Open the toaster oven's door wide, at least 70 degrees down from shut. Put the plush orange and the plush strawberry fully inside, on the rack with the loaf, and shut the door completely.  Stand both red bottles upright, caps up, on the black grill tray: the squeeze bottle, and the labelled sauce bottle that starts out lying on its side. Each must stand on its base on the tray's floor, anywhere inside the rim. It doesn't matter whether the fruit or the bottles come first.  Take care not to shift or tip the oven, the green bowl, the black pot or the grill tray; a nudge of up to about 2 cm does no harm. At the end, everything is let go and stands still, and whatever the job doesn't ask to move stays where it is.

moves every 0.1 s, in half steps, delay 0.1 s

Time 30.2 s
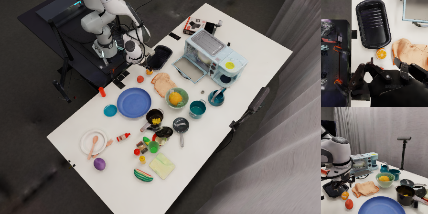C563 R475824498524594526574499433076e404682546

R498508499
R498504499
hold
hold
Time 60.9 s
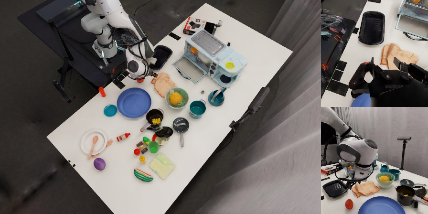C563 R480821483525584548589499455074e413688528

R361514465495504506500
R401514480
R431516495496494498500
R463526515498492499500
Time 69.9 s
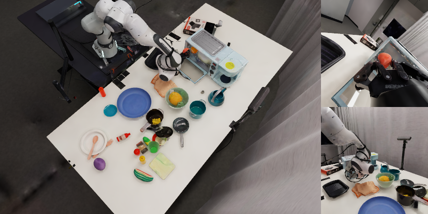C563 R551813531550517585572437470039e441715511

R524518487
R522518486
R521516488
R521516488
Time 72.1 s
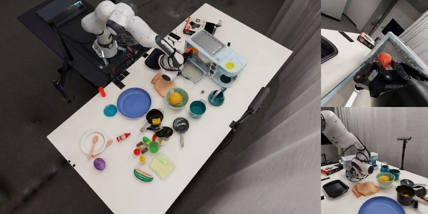C563 R557814534552515584569435469039e443719510

R552508548
R547510536
R542512527
R531512513
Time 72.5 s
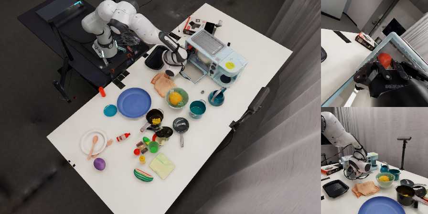C563 R563814542551517584569434471039e446719513

R525512503
R519510498
R515510496
R515508496
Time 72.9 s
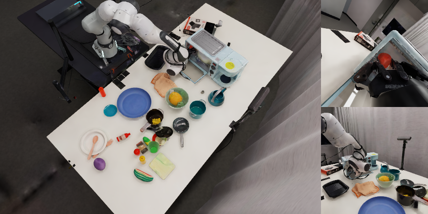C563 R564814543551517584569434471039e447720513

R514508498
R512508499
R509508500
R506504501
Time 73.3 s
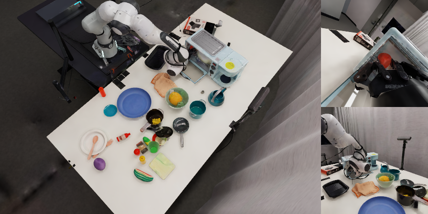C563 R566815543552516584570435469039e448721513

hold
hold
hold
hold
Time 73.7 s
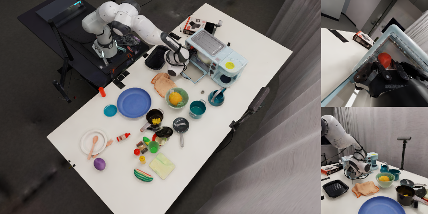C563 R567815543552516584570436469039e449722513

R496500500
R496500500
R496500500
R496500500
R496500500
R496500500
R496498503
R496498503
R496498503
R497498501
R496498500
R496498500
R497498501498500499521
R497498501498500499521
R497498501498500499521
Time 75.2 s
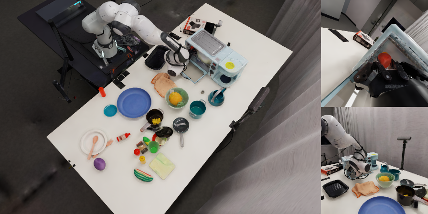C563 R567816543552516584570436469042e449722513

R497498501500500500515
R497500501500500500506
hold
R489500490
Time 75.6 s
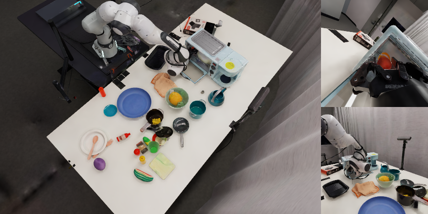C563 R566815543552516584570436469060e448722513

R481500480
R468498466
R459494457
R443490448
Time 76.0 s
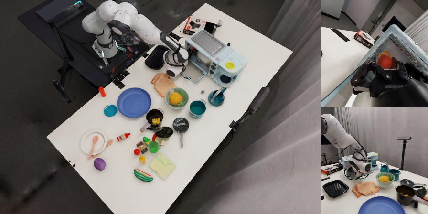C563 R564816540553518583570436469060e447721513

R432488440
R418488431500498500500
R412490425500498504500
R398492417494508526500
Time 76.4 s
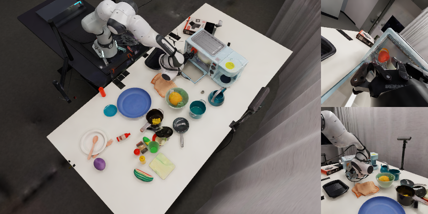C563 R557816530555518582570436467060e443718511

R388494411489516546500
R376498412485526566495
R368502415481532580495
R360516436478534585485
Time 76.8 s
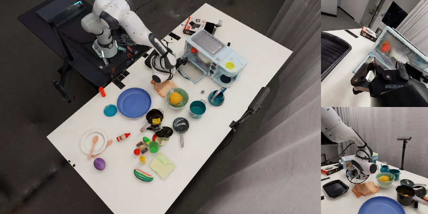C563 R543817514558533575578450462057e436709513

R355532455477536587489
R369566485478536585483
R386592504480536582491
R426608524484528568492
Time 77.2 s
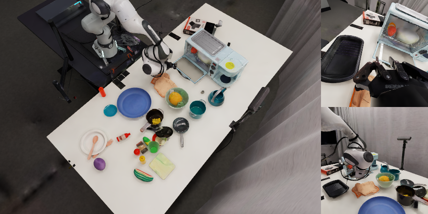C563 R526820505552560561584476451043e428697522

R460614532488522556500
R496592536493512537500
R520572537496506522500
R529554532498502513500
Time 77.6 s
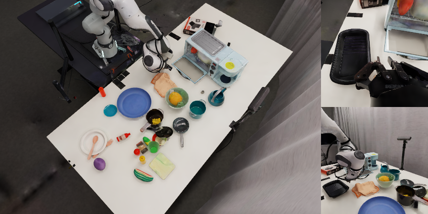C563 R517833509540577549580496440035e429695528

R533544528498500508500
R530532517
R529524510
R525520503
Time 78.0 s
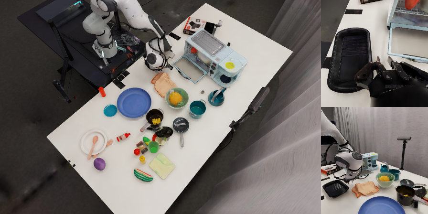C563 R518838514536580548580499440035e433696529

R525518499
R525518499
R524518501
R522518500
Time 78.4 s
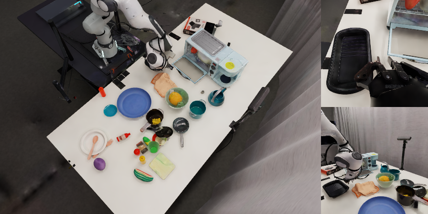C563 R519838514536580547580499440035e433697529

R513514500
R506508496
R500502496
R495496496
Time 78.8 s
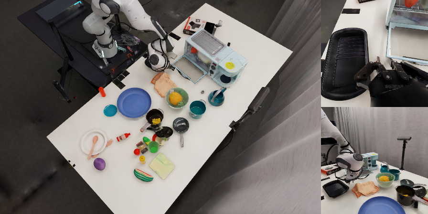C563 R522841515536580548580500440035e436699528

R495494497
R495494502
R496494505
R496494505
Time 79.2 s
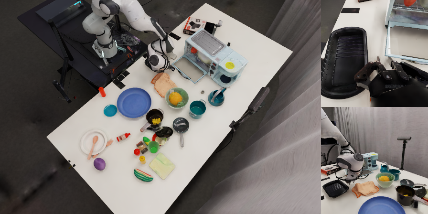C563 R522841514536580548580500440035e436699527

R496494505
R496494503
R496494503
R496494503
R494496504
R494498504
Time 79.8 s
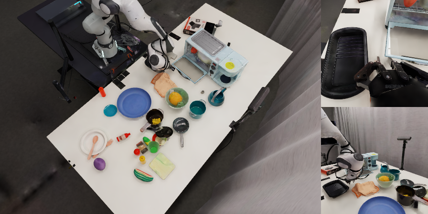C563 R522841514536580548580500440035e436699527

R494498504
R494500504
R496500503
hold
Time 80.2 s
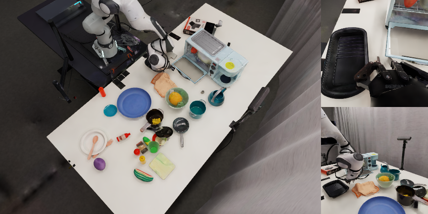C563 R521840514536580548580500440035e435699527

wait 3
R502488501
R501476503
R505456504
R507442508
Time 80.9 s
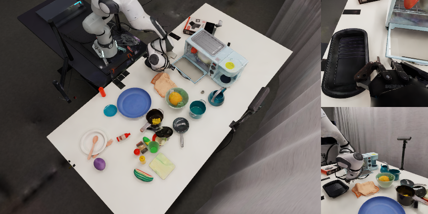C563 R521839514536580548580500440035e434698528

R514422516
R525404526
R536392536
R544386542
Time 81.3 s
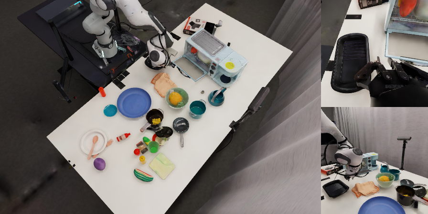C563 R522832515535580548580501440035e431695531

R553392551
R559400558
R565414563
R572426567
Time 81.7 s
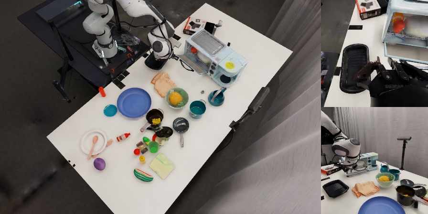C563 R528816521536581547580500439035e425689538

R579440570
R585452571
R582468565
R579480557
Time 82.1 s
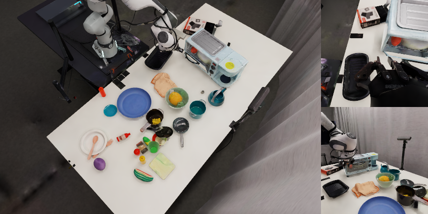C563 R536807530535581548580501440035e424688542

R568492542
R562500528
R551508514
R545512504
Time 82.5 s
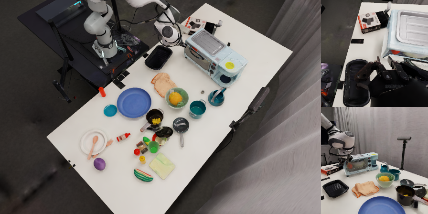C563 R541803538535580549580501440035e425688543

R538512499
R535512497
R535512497
R533512496
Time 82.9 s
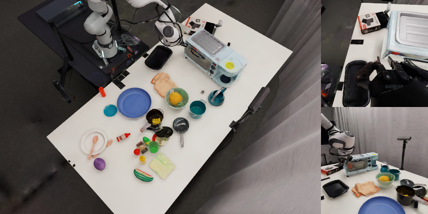C563 R542804538535580549580501440035e426689543

R530510497
R522508500
R513504500
R504500500
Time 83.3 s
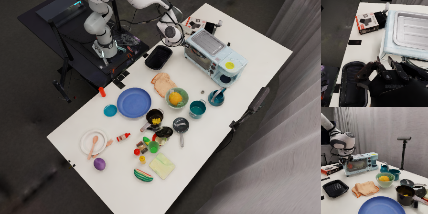C563 R546805538536580548580500440035e428690542

hold
R499496502
R499496502
R499496502
R499496502
R499496502
R499496502
R499496502
R499496502
R491478491
R483460480
R469434463
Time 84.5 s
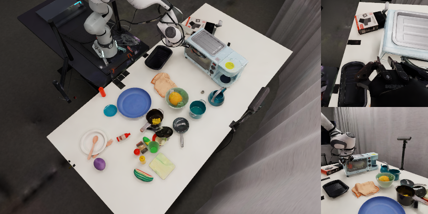C563 R547805537536580548580500440035e428690542

R454416448
R429424409502500505500
R412438379501502507500
R401468349497504514500
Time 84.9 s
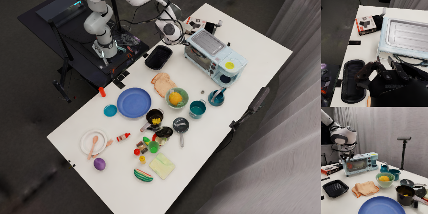C563 R545795532537580547580498440035e424688543

R394494334496508518500
R393514332493510523505
R394524334491510527505
R396530340490510529506
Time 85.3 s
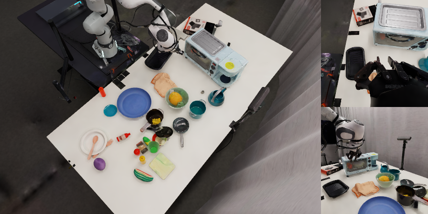C563 R531791505534585541577501436038e418686540

R399534339492512530500
R400538337492512530500
R399542334492512530500
R399542334492512530500
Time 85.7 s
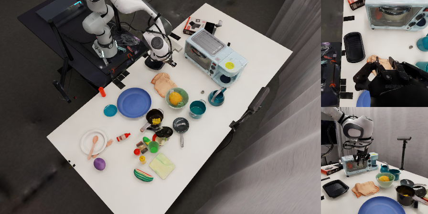C563 R517794481525591533572505430042e418688535

R398542336490512529500
R396542335489512530505
R395542337488512530505
R393542336487512531505
